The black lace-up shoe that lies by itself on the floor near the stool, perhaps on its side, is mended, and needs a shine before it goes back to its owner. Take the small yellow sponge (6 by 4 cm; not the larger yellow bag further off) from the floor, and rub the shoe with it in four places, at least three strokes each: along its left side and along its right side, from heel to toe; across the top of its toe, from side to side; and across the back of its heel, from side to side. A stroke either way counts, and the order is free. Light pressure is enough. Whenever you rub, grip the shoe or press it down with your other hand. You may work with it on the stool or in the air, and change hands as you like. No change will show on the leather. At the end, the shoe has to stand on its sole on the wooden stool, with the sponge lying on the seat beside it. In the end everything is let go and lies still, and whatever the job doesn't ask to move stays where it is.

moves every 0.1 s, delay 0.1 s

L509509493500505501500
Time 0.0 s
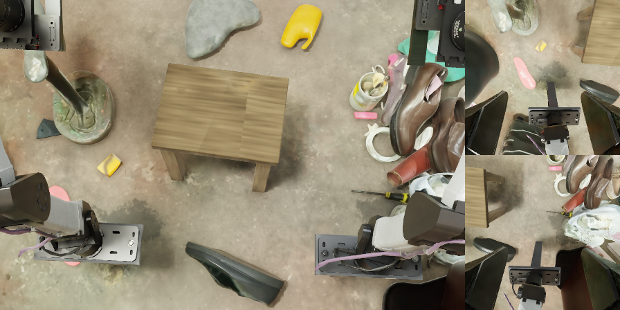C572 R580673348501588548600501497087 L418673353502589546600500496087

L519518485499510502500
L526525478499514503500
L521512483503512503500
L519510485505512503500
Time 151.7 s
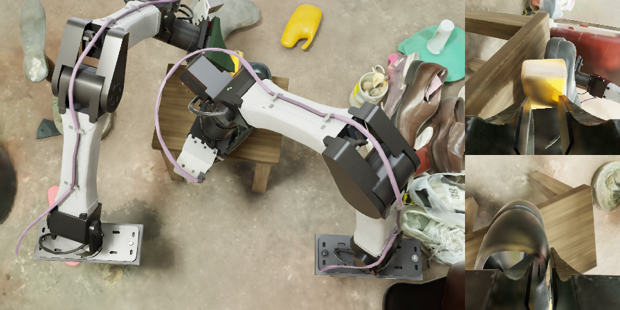C572 R481737336458590486415466539013 L500740378589542484540409487030

R501499501 L508505508496503501490
L509505511497502501490
L509506509498502501490
L507506506499502501490
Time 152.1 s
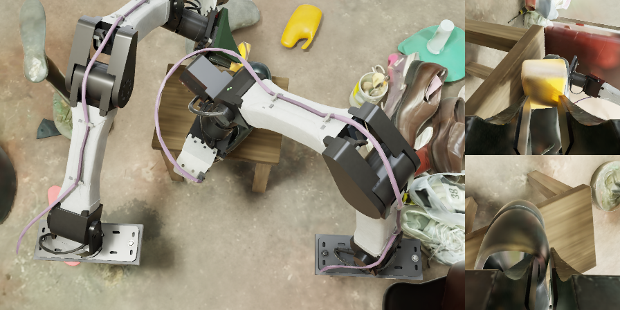C572 R481737336458589486415466539013 L502740382589540481539409489030

L506507505
R502499501 L505508504499502501490
R502499502 L503508503497501502490
R503500502 L502508503496501502490
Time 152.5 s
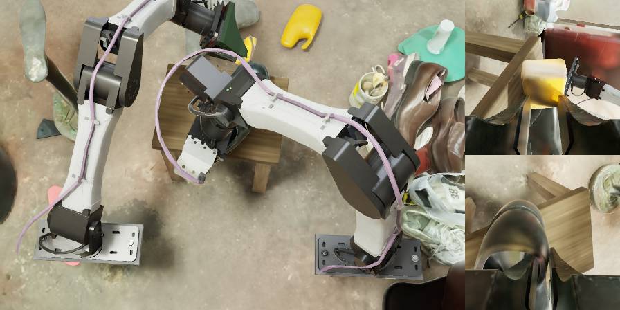C572 R480736335457589485414464537013 L506740385590540480537408485030

R505500504501503498490 L500508501496501502490
R506501503501503497490 L497508499496500502490
R507502502500504497490 L494508498495500503490
R508502502499504497490 L492508498495499503490
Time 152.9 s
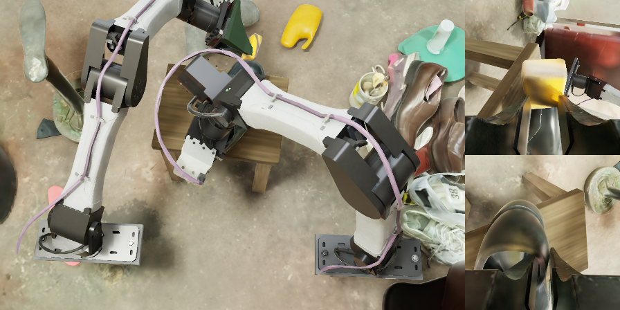C572 R479736336456589486414463535013 L508740386589539478537408484030

R508502501499504497490 L492508498495499503490
R508502500499503497490 L492508498496499503490
R507502500499503497490 L492508498496498503490
R507502500499503497490 L492507498496498503490
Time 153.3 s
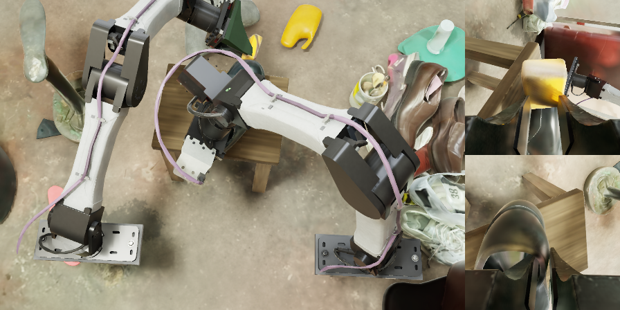C572 R479736336456589486414463535013 L508740386589539478537408485030

R507502500499503497490 L493507498496498503490
R506502499499503497490 L493507498497498503490
R506502499499502497490 L494507499497499502490
R507502501500502497490 L495505499498499502490
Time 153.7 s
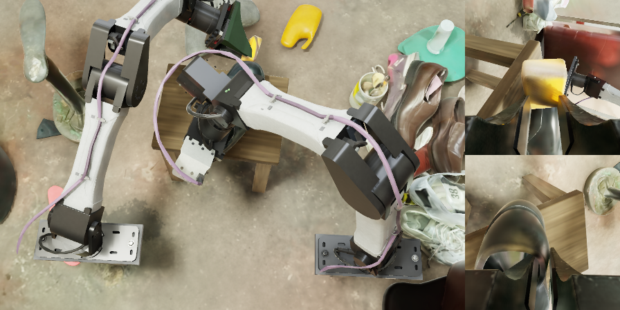C572 R479736335456588485414463536013 L507741385589539477537408487030

R507502502500502497490 L497503501
R507501502500502497490 L497503501
R507501502 L497503501
R506501502 L497503501
R505501503 L497502501
R504500503 L497502501
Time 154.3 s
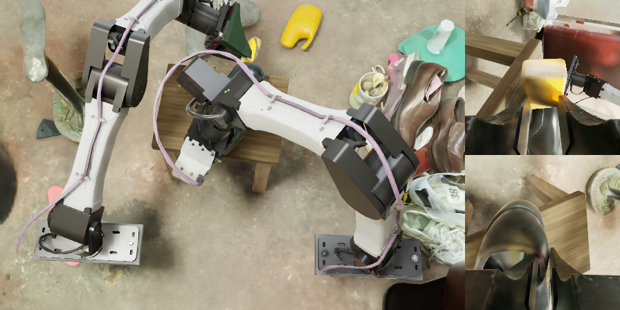C572 R480736334458589485414465537013 L507741385589540477538408487030

R502500503 L498502501
R500499503
R496498500
R493497497500497504490 L503500500
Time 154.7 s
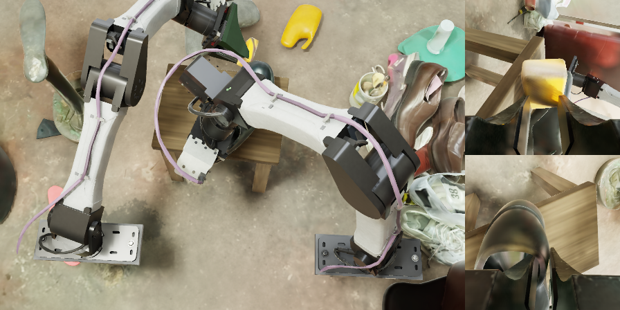C572 R483737336460591488414468539013 L506742384588541477539409490030

R492497496499497504490 L503500501
R492497496499497504490 L503499501
R492497496499497504490 L502499501
R492497496499497504490 L502499502
R493498497500497503490 L490491504
R493498497500497503490 L477481506
R494498498500498503490 L467473506502499499490
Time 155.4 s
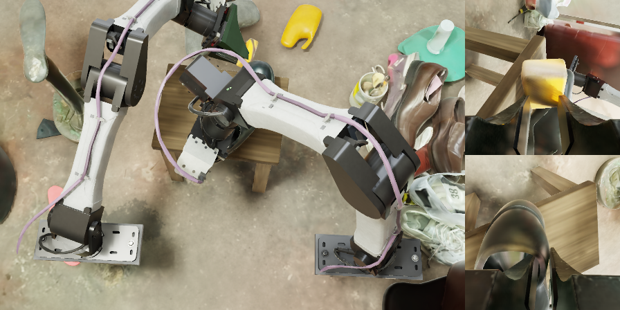C572 R482737336459590487414467539013 L504742384588541476540409489030

R496498500 L471472506
L471471496502498499490
R501500497 L472467486504497499490
R502501497 L469462477505496500490
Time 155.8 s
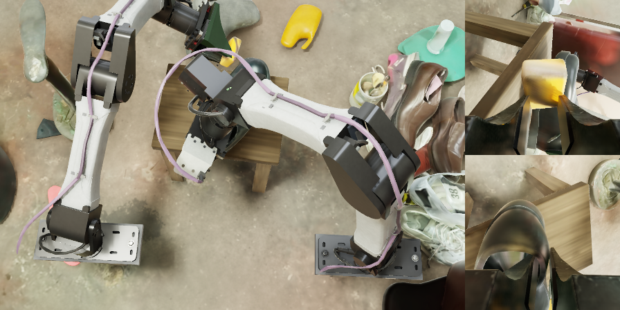C572 R481736337458590488414465537013 L494742381588542476542409497030

R502501497 L477460491509497498490
R502501497 L479462495514496497490
R502501497 L479471489513496498490
R502501497 L475476476510495500490
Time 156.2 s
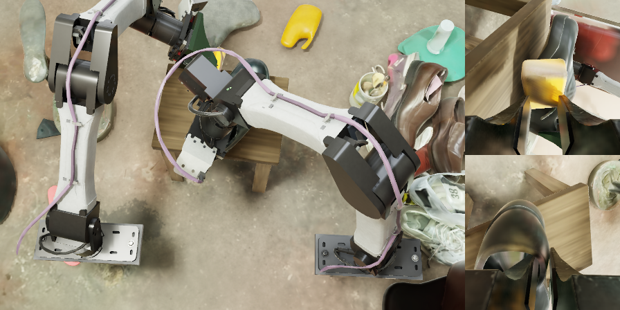C572 R481736337457590487414464537013 L486737372588543479544410500030

R502501498 L477476477512494500490
R502501498 L479476478513493499490
R502501498 L482478479513493499490
R502501498 L484483480512493500490
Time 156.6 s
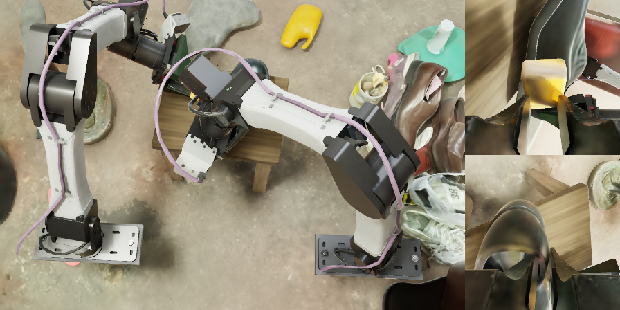C572 R481736337457590487414464537013 L479735358588545484546411502030

R502501498 L484487479511493500490
R502501498 L484489477510493501490
R502501498 L489494476510492501490
R502501498 L493497477510492501490
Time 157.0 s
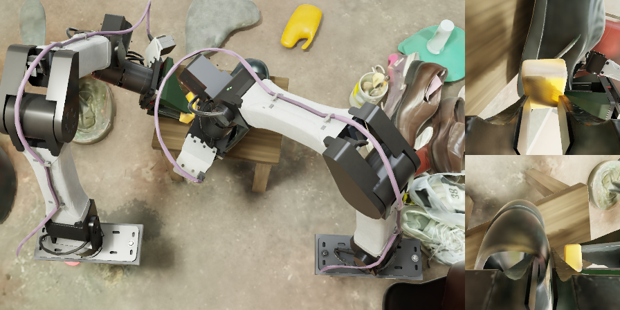C572 R481736337457589488415464538013 L475736345587548489548412504030

R502501498 L497501478510492501490
R501501499 L506505490511494500490
L515509500511495499490
L522505518511498498490
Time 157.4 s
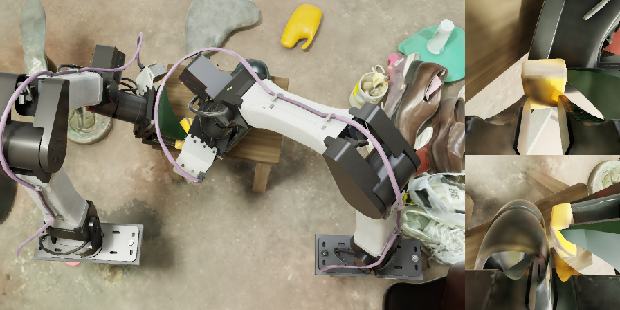C572 R481736336457590487415465538013 L474741334586550494550414507030

L526500529511500497490
L527495544510502496490
R497500501 L528493555510503495490
R493498501501498503490 L530488562512504494490
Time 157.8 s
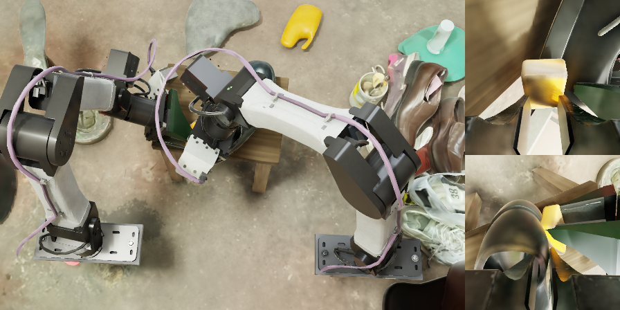C572 R484737336462591488414469540013 L480745339586550492551414507030

R490497499501498505490 L532484559511506494490
R490498500501498504490 L532483551508507494490
R493498502502498503490 L530485545505507494490
R495499501501498502490 L529486540503508493490
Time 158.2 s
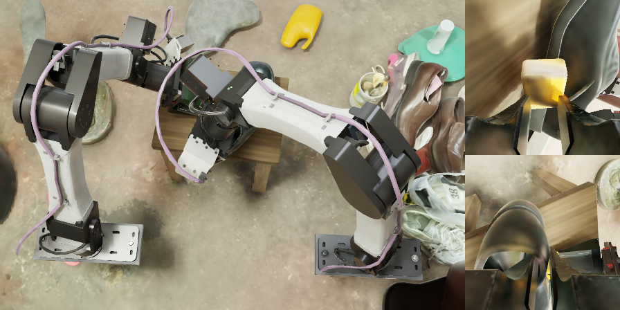C572 R483737336460590487414467540013 L487745358587549493549413498030

R495499501 L529486537502509493490
R497500501 L532485536502510492490
R497500501 L534483534502510492490
R498500501 L535483531501510492490
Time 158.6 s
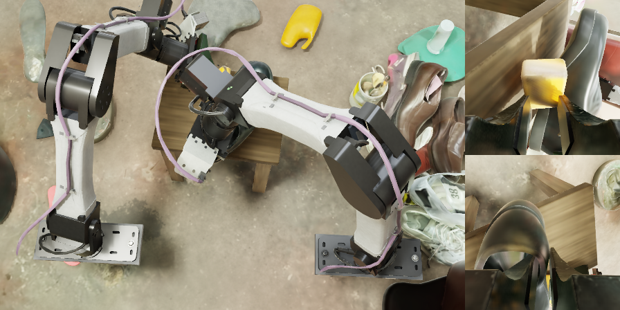C572 R482736336459590486414467539013 L493746372587547488547412494030

R498500501 L536483528501510492490
L538483527500510492490
L536484524499510493490
L515475513499507494490
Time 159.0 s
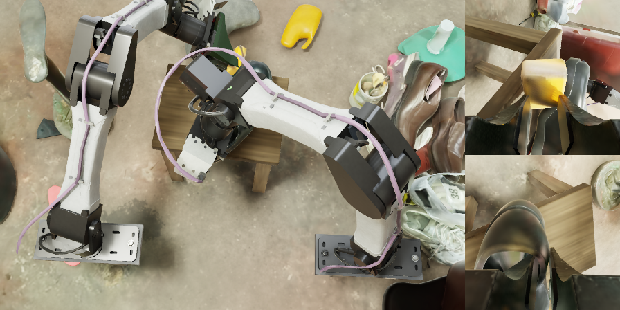C572 R481736336457589486414465538013 L502747385588545483544411489030

R502501501 L492465501498505495490
R506502501500502498490 L473457496497503495490
R507503504500503497490 L475455498497502495490
R508503505500504497490 L472456491499499495490
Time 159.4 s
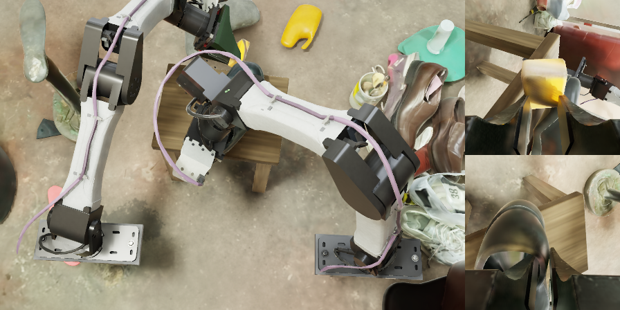C572 R479736335456588485414463535013 L499743386587545478544411489030

R508503504500503496490 L470461482500497496490
R508503503500503496490 L467459475502496497490
R508503502500503497490 L479456490508497495490
R507503502500503497490 L482458493513496494490
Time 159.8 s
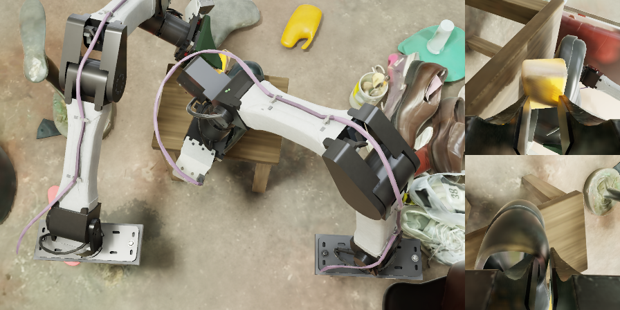C572 R479736335456589486414463535013 L489740376586545477546411501030

R506502500499502497490 L482466488513496495490
R505502499499502498490 L477472477510495497490
R503502497 L478473478511494497490
R503502497 L480475478513493498490
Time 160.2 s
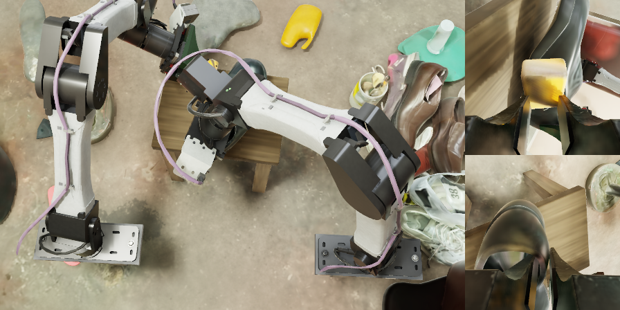C572 R480736336457589487414464536013 L482737365587545481546411502030

R502502497 L482477478512494499490
R502501497 L484481479512493500490
R502501498 L485486479511493500490
R501501498 L484489477510492500490
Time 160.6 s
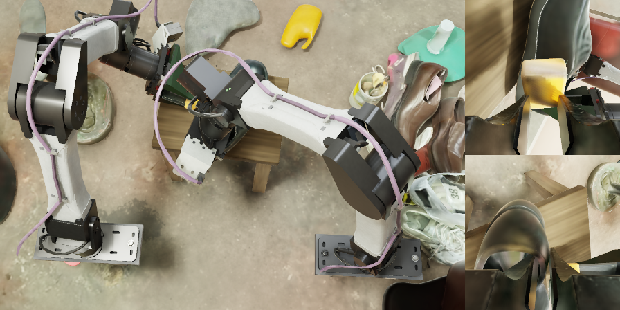C572 R480736336457589487414464537013 L477735352588546486547412502030

L489494477510492501490
L493498477511492501490
L497501478511493501490
L506505489511494500490
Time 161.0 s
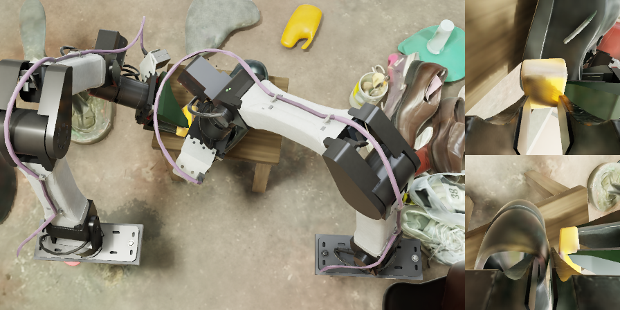C572 R480736336457589487414464537013 L474738338587549492550413506030

L515509501511495499490
L522505518511498498490
L526500529510500497490
L527496543509502496490
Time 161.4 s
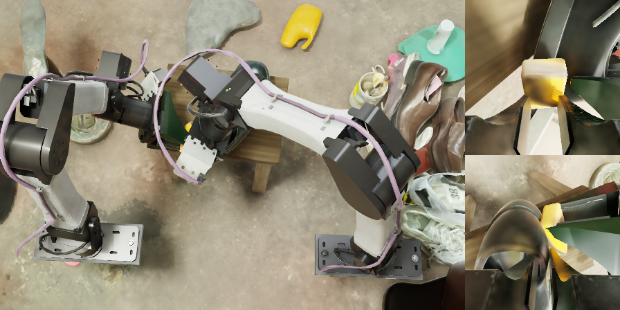C572 R482737336460591487414467538013 L477743334586550494551414506030

R496498499 L526493551509503496490
R492496499500499504490 L522488548511503495490
R489496497499498505490 L520485540510503495490
R490496498500498504490 L518486530507503495490
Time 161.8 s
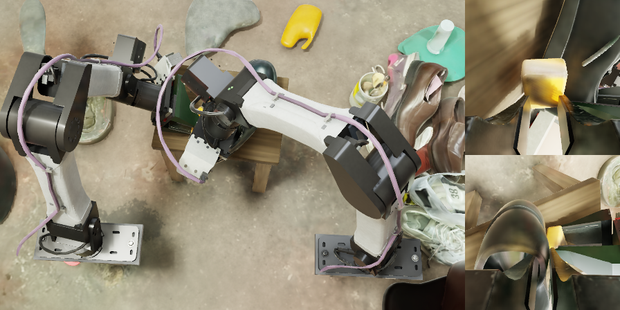C572 R483737336460591487414468539013 L482744346587550494550413502030

R493496500500498503490 L518487527506504496490
R495497501 L517487523505504495490
R495497502 L516485519504504495490
R496497503 L514486515504503495490
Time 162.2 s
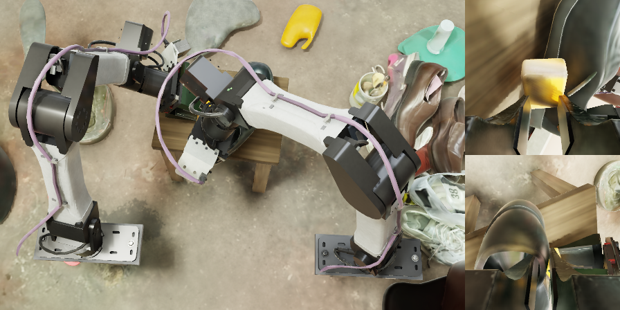C572 R482737335459590486414467539013 L484745353587549494549413500030

R497498503 L513485514504503495490
R497498502 L513485514504504495490
R497498503 L514484515504504495490
R497498503 L514484515504504495490
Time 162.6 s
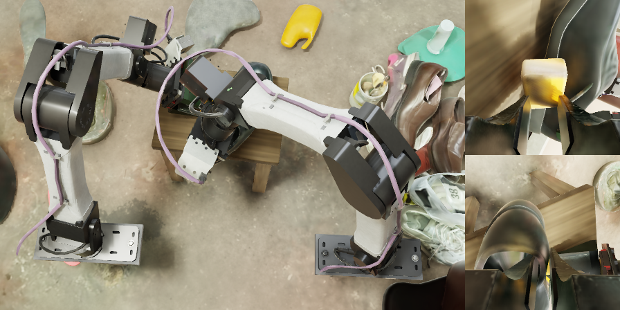C572 R482737336459590486414467539013 L486745355587550493550413500030

R497498503 L513484510504504495490
R497498502 L511484508504503495490
R498499502 L510485506504503494490
R498499502 L510485506504503494490
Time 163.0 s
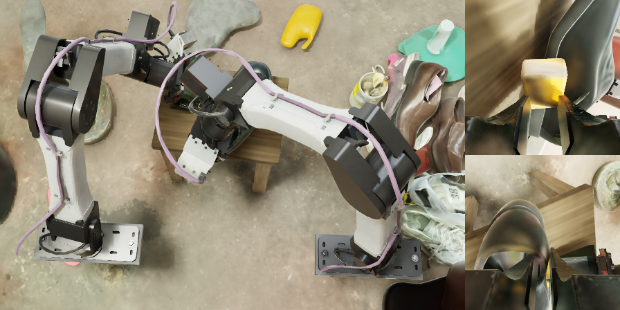C572 R482737336459590486414466539013 L486745356586550492550413500030

R498499502 L510485506504503495490
R498499502 L510485506505503495490
R499499501 L509486506504503495490
R499500500 L509487504503502495490
R498501498 L508489502502502495490
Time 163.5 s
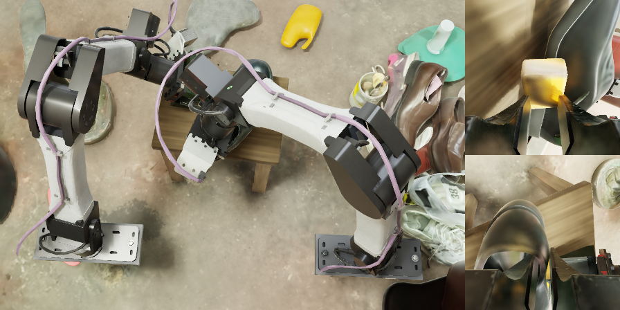C572 R482736337459590488414466539013 L487743358587549492549413497030

R498501498 L506491499501502496490
R497501498 L505492499501501496490
R497501498 L505492499501501496490
R497501498 L512490512500503495490
R497501498 L520488525500505495490
R497501498 L525487535500507494490
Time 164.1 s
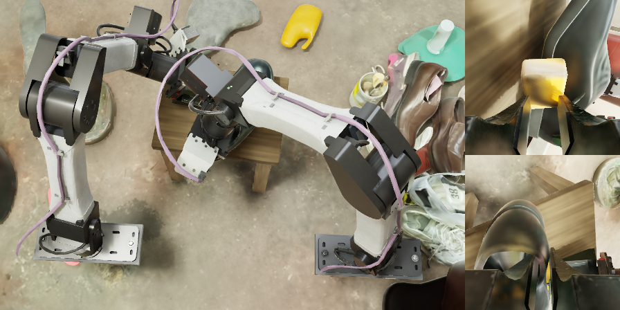C572 R483736337460591488414467539013 L489742362588547491547412495030

R496501497 L526492534500507495490
R496501497 L524497528497507497490
R496501497 L523502524496507498490
R496501497 L525504523496507499490
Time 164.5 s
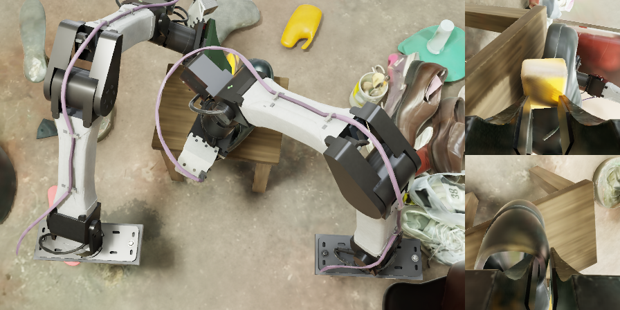C572 R482736336458590487414466539013 L499738377590541486540409487030

R499501499 L523508522495506501490
R499502499 L521511521495506502490
R499501499 L498507512495504504490
R503503501 L474500501493501505490
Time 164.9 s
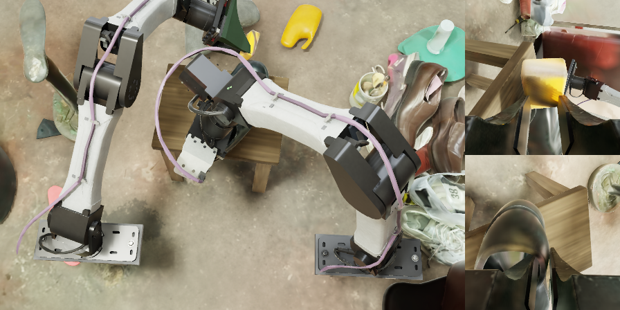C572 R478735336455588486414461534013 L509737387590538479534408482030

R512506502499505495490 L451494498492498506490
R516507503498506494490 L453495501493497506490
R516507504499507493490 L451493493494495506490
R515507503498506494490 L452494483496494506490
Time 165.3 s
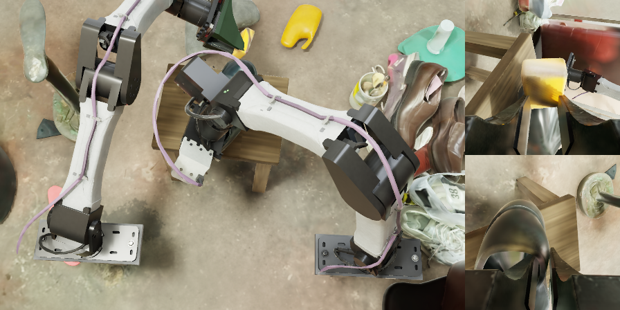C572 R477735335454587486414460533013 L501735386590538478535408485030

R513507500498505494490 L451491473496493507490
R510505500499503495490 L461485484502494505490
R507504499499502497490 L465484487507494505490
R505503497 L464491483508493505490
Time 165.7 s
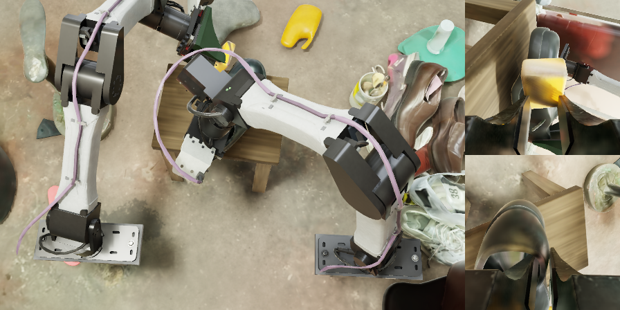C572 R480736336457589487414464537013 L492732377590538478538408494030

R503503496 L460497473505492507490
R502503496 L460499472505491507490
R501502497 L462500473506491508490
R501502497 L465502472506491508490
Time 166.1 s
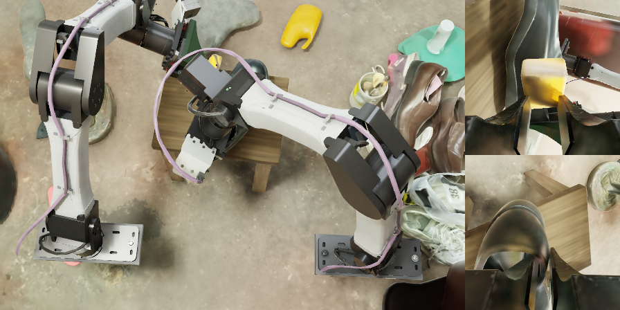C572 R480736336457589487414464537013 L485730364591539483539408496030

R501502497 L468508470505490509490
R501502498 L469513469505490509490
R500501498 L469517469504489509490
L475515483504491508490
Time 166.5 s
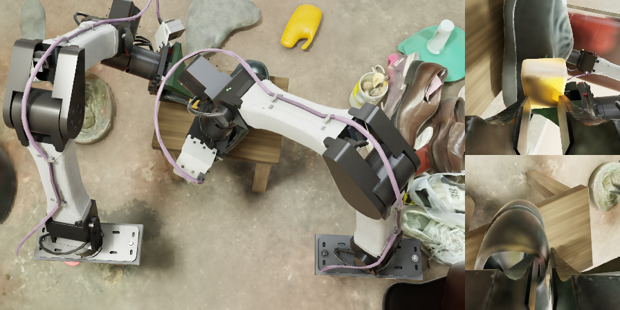C572 R481736336458590487414465538013 L479731351590541488541409497030

L480516482504491509490
L483519477504491509490
L483521466503490509490
L492522476503490509490
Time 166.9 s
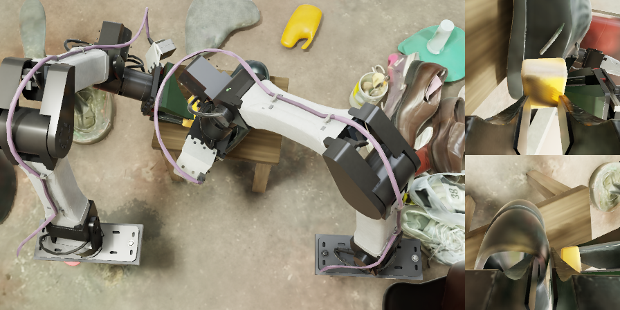C572 R481736336458590487414465538013 L477734341590543492543410499030

L502523489504492508490
R498499501 L509521507504494507490
R497498502 L513518517503496507490
R492495505503499503490 L513515531503498506490
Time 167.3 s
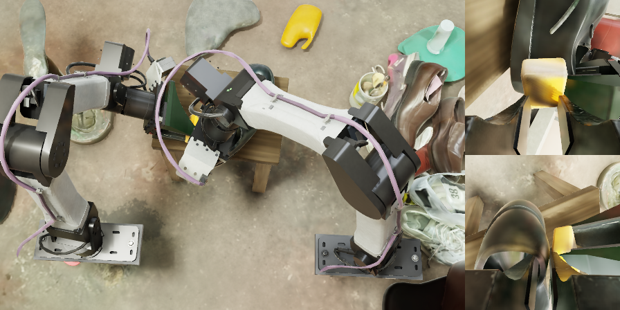C572 R484738335462591485413470540013 L480737338590544495544410499030

R488494504503498505490 L514513541502499505490
R484492502502497506490 L517510548504501504490
R482492500501496507490 L518507546503502503490
R487493500501497505490 L516506540501502503490
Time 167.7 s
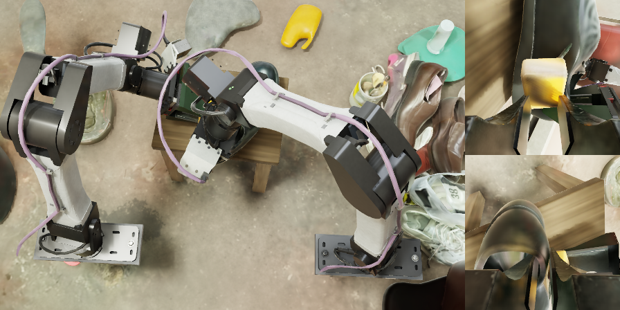C572 R484738336462591487414469540013 L487738352590543493543410494030

R489494500501497505490 L514508536498503503490
R489494500501497505490 L514508534498504503490
R491495501501498504490 L513508531498504502490
R492495501502498503490 L508508518498503502490
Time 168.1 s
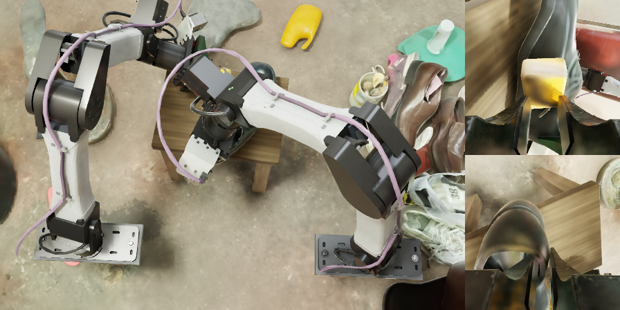C572 R483737336459590486414467540013 L493738367590542489541409490030

R495496502 L506509511497502503490
R498497504 L504510508496502504490
R499497505 L506511511497502504490
R499497505 L505511509498502503490
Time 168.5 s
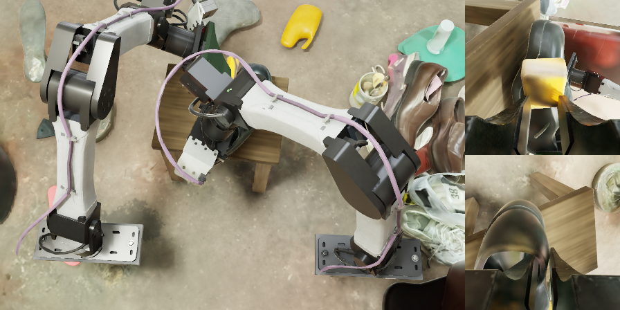C572 R481737335458589486414466539013 L497737372590540486539409489030

R502499504 L501512506497501504490
R502499503 L500512504497501504490
R502499503 L500512504498501504490
R502499503 L500512504498501504490
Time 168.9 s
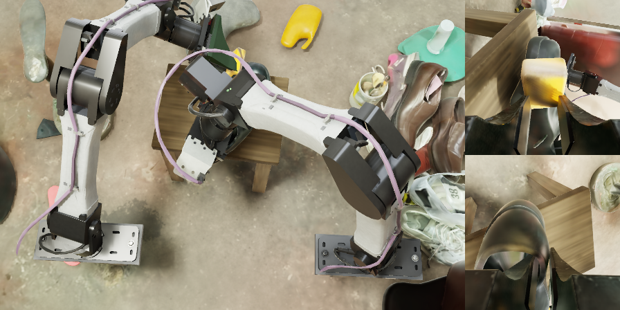C572 R481737335457589486415465539013 L500737375590539484538408489030

R502499503 L499513504498500504490
R502499503 L499513504498500504490
R502500502 L498513502498500505490
R502499502 L497514501499500505490
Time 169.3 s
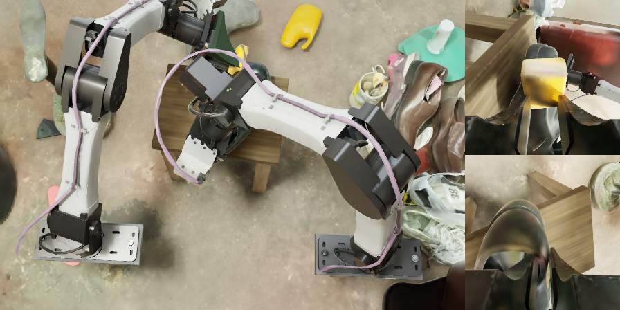C572 R481737336458590486414465538013 L501736377591539483537408489030

R501499502 L495514499499500505490
L495514498499499505490
L495515498499499505490
L494515498499499505490
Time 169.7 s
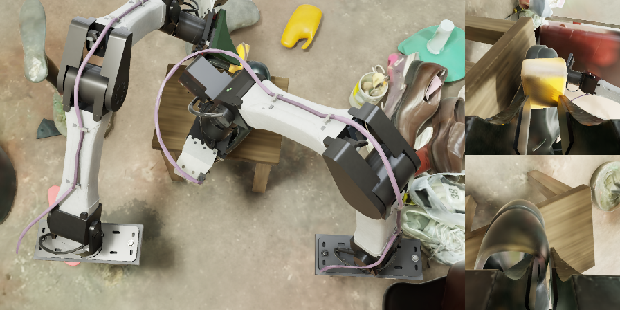C572 R481737336458590487414465538013 L501736377590539482537408489030

L495515498499499505490
L495514498498499505490
L495514498498499505490
L495513498499499505490
R501499502 L495511499499499504490
R500499502 L496509499500499503490
L497506499
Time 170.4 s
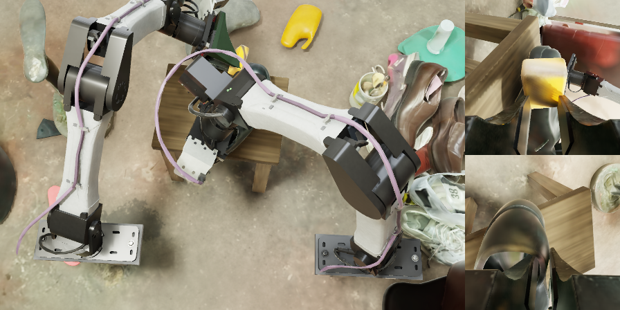C572 R481737335458589485414466538013 L500738377589541482540409490030

L497504499
R501500503
R501500503
R501500503
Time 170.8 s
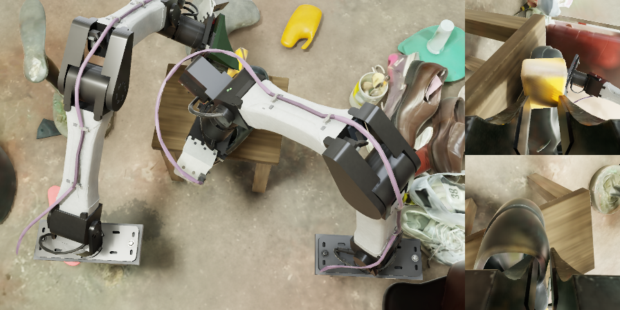C572 R481737335457589485414465538013 L500740377589543482542410490030

R501500502
R501500502
R501500502
R501500503 L500498501
R501500503 L500498501
R501500502 L510499512500502498490
L520501523500504498490
L525500528500505498490
